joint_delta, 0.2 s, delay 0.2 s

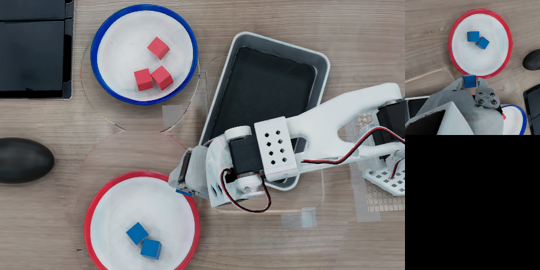R joints -14 6 6 58 -25, 257 54 74, 32 7 -94, 92 -26 30, 21. Camera 234 124 666, 0 -21 -98, -100 -2 0

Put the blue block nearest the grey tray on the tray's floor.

R583319744433656485
